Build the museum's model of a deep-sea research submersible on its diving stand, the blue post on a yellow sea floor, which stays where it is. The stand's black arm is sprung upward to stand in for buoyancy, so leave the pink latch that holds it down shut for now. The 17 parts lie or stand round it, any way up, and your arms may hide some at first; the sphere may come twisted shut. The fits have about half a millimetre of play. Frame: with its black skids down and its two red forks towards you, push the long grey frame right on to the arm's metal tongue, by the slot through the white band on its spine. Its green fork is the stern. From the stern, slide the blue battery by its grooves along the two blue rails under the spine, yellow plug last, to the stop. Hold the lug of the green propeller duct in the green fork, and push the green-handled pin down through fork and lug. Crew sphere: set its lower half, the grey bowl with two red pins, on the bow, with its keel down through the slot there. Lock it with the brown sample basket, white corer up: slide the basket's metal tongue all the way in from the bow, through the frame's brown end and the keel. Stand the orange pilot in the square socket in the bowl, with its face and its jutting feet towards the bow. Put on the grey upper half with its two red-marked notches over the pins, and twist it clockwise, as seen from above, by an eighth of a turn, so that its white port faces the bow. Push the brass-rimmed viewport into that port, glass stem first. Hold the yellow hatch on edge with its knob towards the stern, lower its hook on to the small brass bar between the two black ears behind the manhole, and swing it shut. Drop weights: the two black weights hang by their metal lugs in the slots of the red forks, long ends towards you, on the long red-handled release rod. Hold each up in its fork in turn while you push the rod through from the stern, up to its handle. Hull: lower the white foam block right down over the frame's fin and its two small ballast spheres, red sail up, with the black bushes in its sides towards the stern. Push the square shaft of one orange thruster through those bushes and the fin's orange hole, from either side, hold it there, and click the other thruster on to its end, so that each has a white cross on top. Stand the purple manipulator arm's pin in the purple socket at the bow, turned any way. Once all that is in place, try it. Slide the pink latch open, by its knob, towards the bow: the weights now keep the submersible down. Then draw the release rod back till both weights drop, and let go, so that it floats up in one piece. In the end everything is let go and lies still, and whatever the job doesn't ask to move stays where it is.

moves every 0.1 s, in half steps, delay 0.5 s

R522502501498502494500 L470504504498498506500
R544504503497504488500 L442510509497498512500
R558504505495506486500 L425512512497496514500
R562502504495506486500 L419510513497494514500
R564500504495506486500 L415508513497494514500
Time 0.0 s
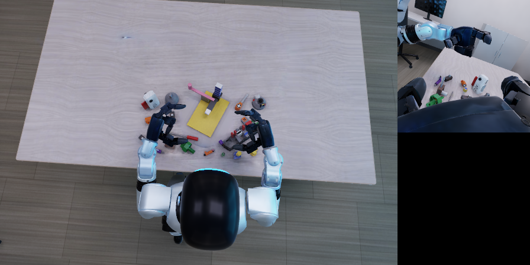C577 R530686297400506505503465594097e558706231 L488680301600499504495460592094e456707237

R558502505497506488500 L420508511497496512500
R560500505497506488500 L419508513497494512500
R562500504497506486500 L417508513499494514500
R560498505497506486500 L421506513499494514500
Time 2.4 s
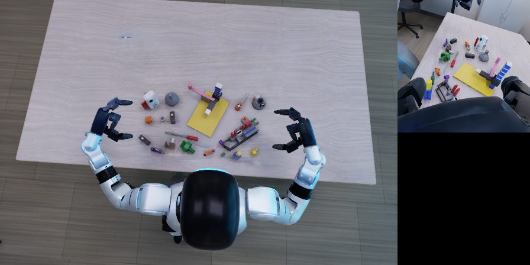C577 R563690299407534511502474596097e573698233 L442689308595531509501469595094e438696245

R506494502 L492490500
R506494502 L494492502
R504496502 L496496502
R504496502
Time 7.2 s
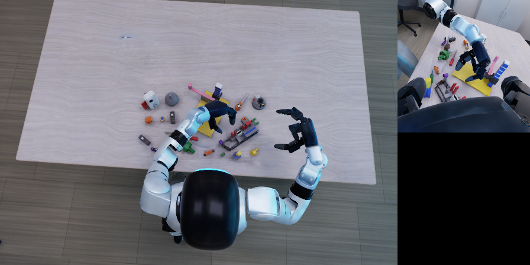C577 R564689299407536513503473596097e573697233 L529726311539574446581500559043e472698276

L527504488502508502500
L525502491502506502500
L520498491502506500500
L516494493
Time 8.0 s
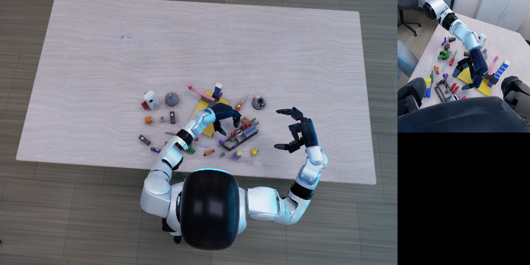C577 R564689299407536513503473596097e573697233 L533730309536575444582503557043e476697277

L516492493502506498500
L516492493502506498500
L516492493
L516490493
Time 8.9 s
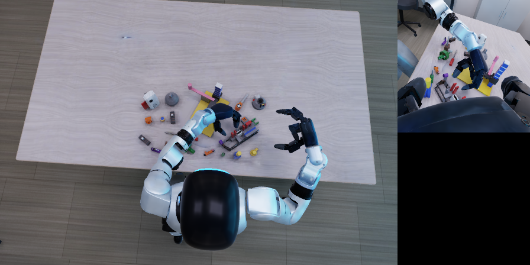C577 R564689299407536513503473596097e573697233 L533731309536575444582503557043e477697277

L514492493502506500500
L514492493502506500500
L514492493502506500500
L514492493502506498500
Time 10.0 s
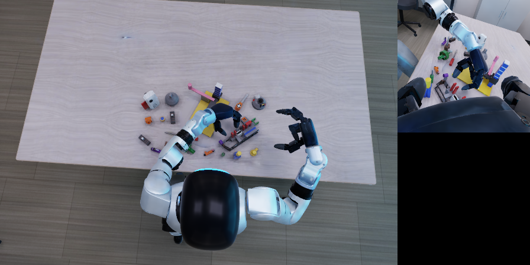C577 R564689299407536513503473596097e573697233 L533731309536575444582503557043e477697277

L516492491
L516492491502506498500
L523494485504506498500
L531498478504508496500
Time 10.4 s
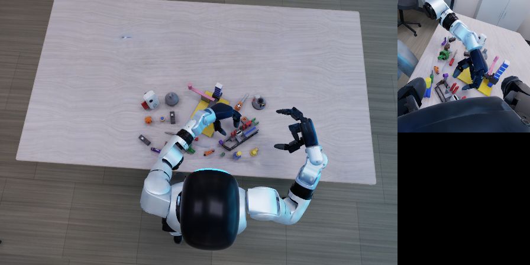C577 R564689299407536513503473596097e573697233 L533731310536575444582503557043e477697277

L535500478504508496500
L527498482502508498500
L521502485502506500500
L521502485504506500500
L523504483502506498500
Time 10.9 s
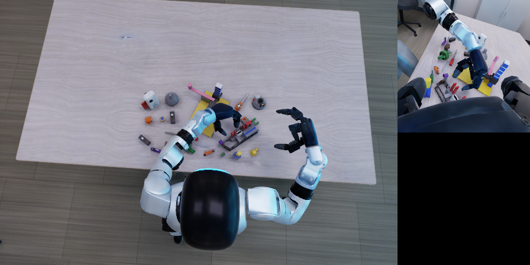C577 R564689299407536513503473596097e573697233 L534731309536575444582502556043e477697277

L519502483
L517502485
L519504485
L519502485
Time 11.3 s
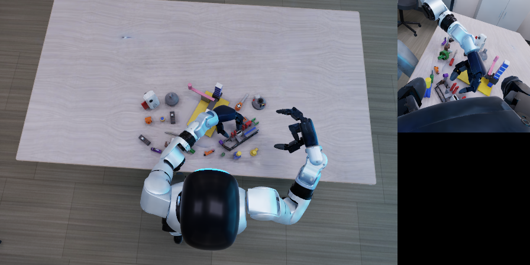C577 R564689299407536513503473596097e573697233 L536732307536575445583501556043e478697276

L517498487
L515494489
L515494489
L515494489
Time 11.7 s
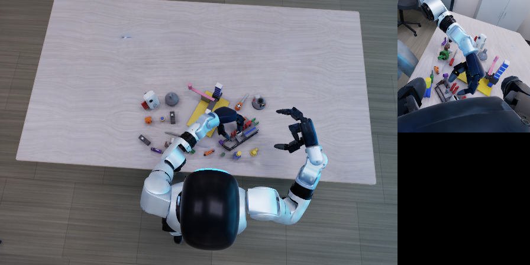C577 R564689299407536513503473596097e573697233 L537733306536575444583501556043e479698276

L515492489504506500500
L515492489
L516492491
L514494491
L514494491
L514494491
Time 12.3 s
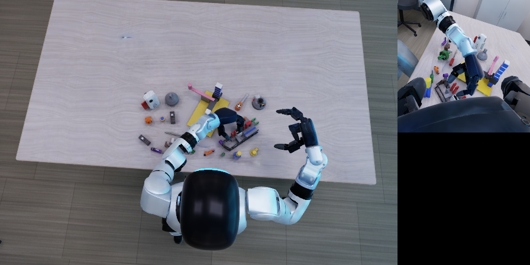C577 R564689299407536513503473596097e573697233 L537734306536575444583502556043e479698276

L514494491
L514494491
L514494491
L512494495
L508494498
L506494498
L506496496
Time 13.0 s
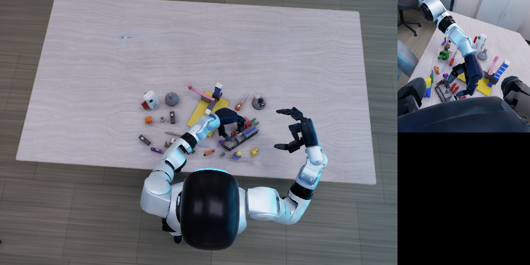C577 R564689299407536513503473596097e573697233 L538734305535575444584501555043e479698275

L506496498
L506498498
L506498498
L506496498
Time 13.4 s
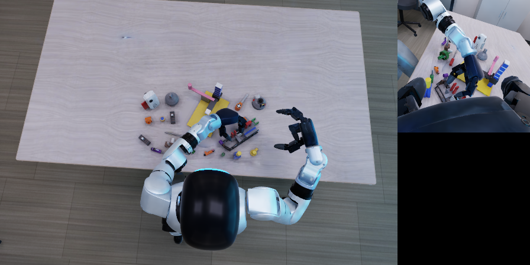C577 R564689299407536513503473596097e573697233 L538734305535575444584501554043e480698276

L506496496
L506496498
L506494498
L506496498
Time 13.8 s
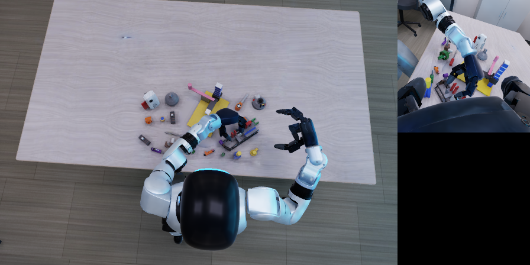C577 R564689299407536513503473596097e573697233 L538734305535575444584501554043e480698276

L502498498498500498500
L500500500
hold
hold
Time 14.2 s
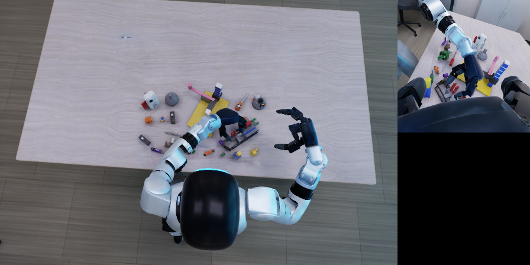C577 R564689299407536513503473596097e573697233 L538734305535575444584501554043e480698276

L502496502
L502496502
L502496500
L504496500
L504496500
L504496500
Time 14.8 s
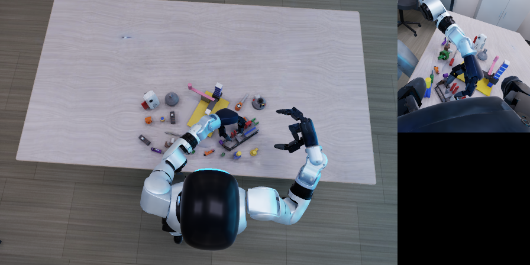C577 R564689299407536513503473596097e573697233 L538734305535575444584502554043e480698276

L504496500
L504496500
L504496500
L504496500
L504496500
L504496500
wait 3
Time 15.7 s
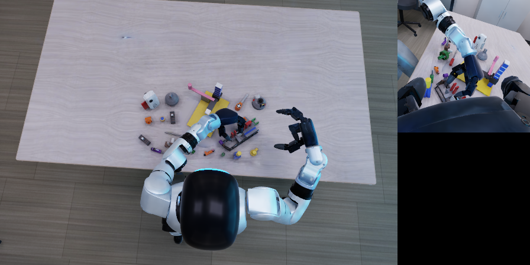C577 R564689299407536513503473596097e573697233 L538734305535575444584501554043e480698276

L498502500500498500500
L496502502500496500500
L496502500500496500460
L494502502500498502460
L496502500500500502471
L498502500500500502483
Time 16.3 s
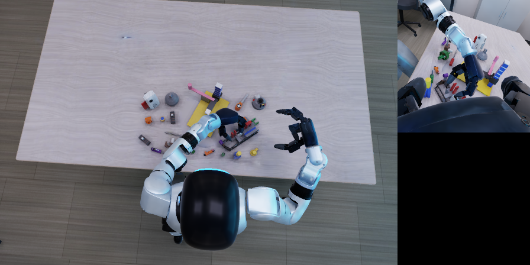C577 R564689299407536513503473596097e573697233 L538734305535575444584501554043e480698276

L496502500500500502483
L496502500500500502483
hold
hold
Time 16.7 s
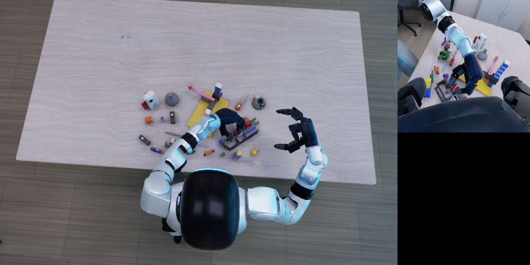C577 R564689299407536513503473596097e573697233 L538734305536575444583501556020e479698275

L498502500
hold
hold
hold
hold
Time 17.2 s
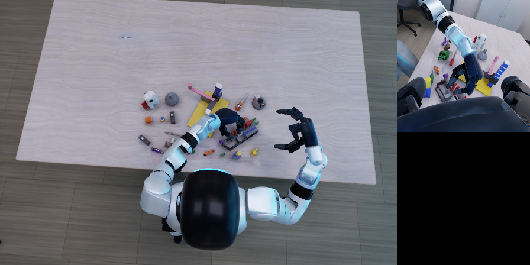C577 R564689299407536513503473596097e573697233 L538734305536575444583501556020e479698275

hold
L498484500
L498466500
L494442500506498502490
L492424502512496501490
L486426505523492509490
L484434505533488514490
L480444505539486518490
L476448505541486518490
L474452505543488518490
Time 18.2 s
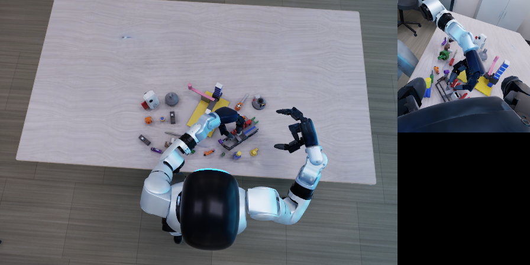C577 R564689299407536513503473596097e573697233 L536727305534577446582503556020e476699275

L472456506543490518490
L474462505545492517490
L472466508545494517490
L475470509545496515490
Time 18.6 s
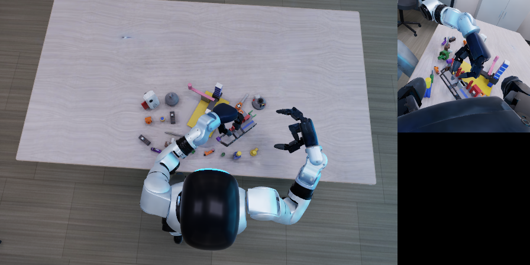C577 R564689299407536513503473596097e573697233 L533716306529589464578499562019e473700274

L475474509545498515490
L473480510547500515490
L472484508547502515490
L472486508547506513490
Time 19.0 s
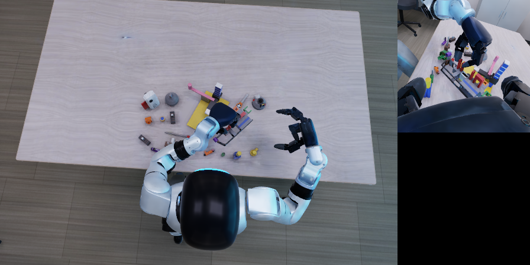C577 R564689299407536513503473596097e573697233 L528711306519597487576494564019e469700274

L474488507547508513490
L476490507545512511490
L474494507545512511490
L474496507545516511490
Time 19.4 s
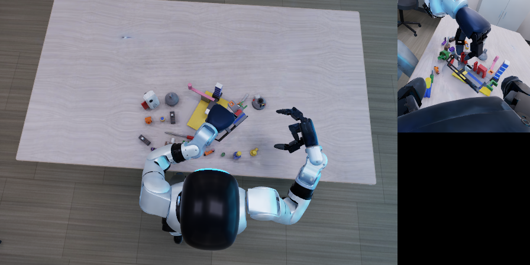C577 R564689299407536513503473596097e573697233 L523708307508599512578486561019e465699274

L474496507545518511490
L474498507543522512490
L476500507541524512490
L478502505541526512490
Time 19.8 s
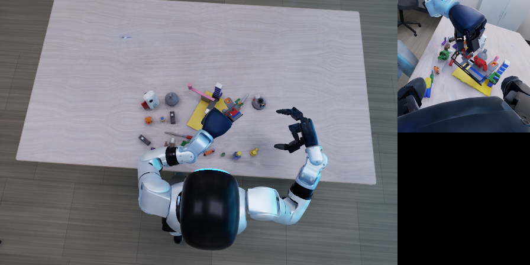C577 R564689299407536513503473596097e573697233 L518708307502594535583479551019e459698272

L476506505539526512490
L472512508537528512490
L473516510535530512490
L473522510533532512490
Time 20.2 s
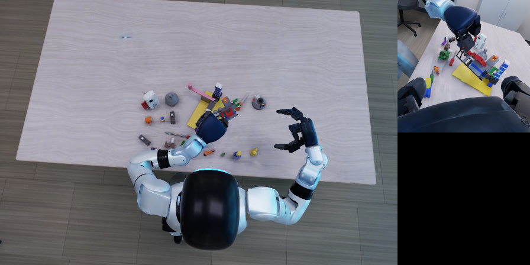C577 R564689299407536513503473596097e573697233 L513710308500583556590476535019e451696270

L472526508531534512490
L470534508527534512490
L470538508525536513490
L468546508523538513490
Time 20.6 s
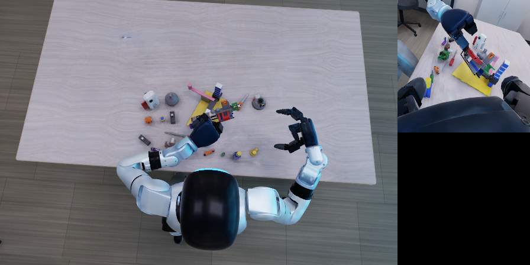C577 R564689299407536513503473596097e573697233 L509712308505570571596478514019e444693268

L464554508521538515490
L465556510519538513490
L469552512515534511490
L477538509511526509490e511498519
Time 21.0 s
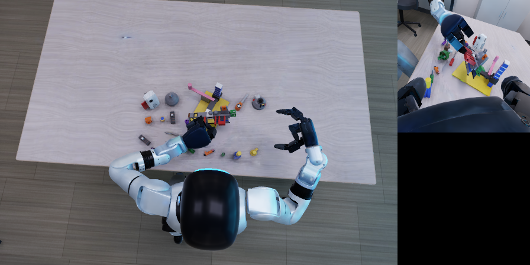C577 R564689299407536513503473596097e573697233 L504718308518559579598484490019e440690266

L478532509506518508490e513498519
L480528509506514506490
L481528511504510504490
L483522511504510504490
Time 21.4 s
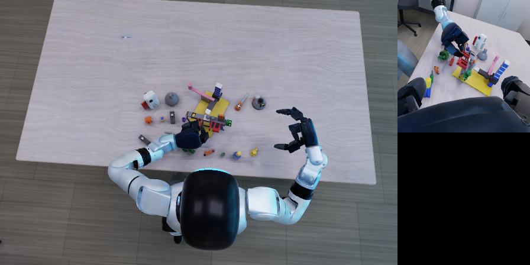C577 R564689299407536513503473596097e573697233 L500727309533552579594492466019e440689267

L484518507500504504490
L484522507496500506490
L486524509494496506490
L487526511494496506490
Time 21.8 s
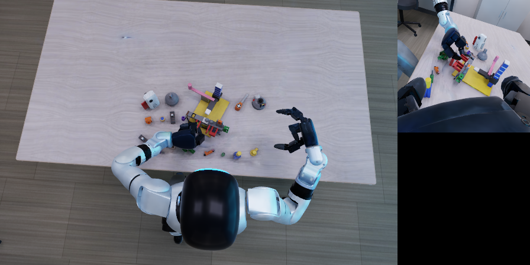C577 R564689299407536513503473596097e573697233 L498732309541550576589496454019e443690270

L489528511492494504490e513502511
L490528503490496505490e510502507
L492526494490494503490
L491526490490494503490
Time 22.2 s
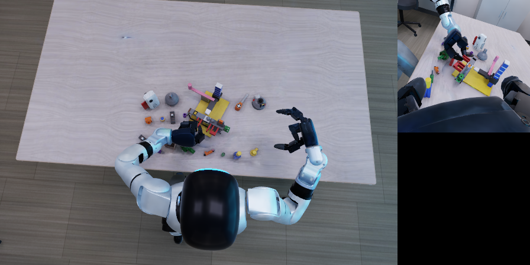C577 R564689299407536513503473596097e573697233 L499731312545547576587497450019e445690272

L493526490492494502490
L493526490490494505490
L493526490492494504490
L493526488490494505490
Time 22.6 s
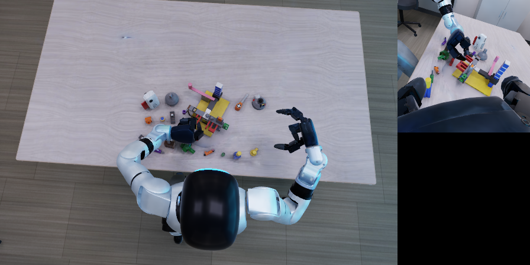C577 R564689299407536513503473596097e573697233 L498731314545546576587498450019e446689274

L491526490490494505490
L485522477490494505490
L476520463492494504490
L482486461497496510490
L484452471501498518490
L497410488509500522490
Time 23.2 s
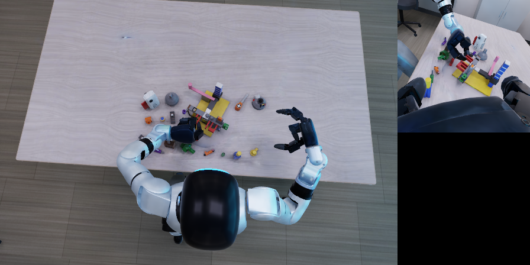C577 R564689299407536513503473596097e573697233 L498731315545546577587498450019e445689273

L514384501515502519490
L516384501517502523490
L514386501518500527490
L516386505520500529490
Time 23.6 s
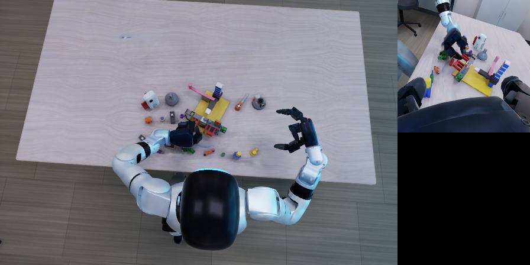C577 R564689299407536513503473596097e573697233 L494730309538552577589503454019e441685272

L514390505520498533490
L512400507520498535490
L509406512522496535490
L507422514520494535490
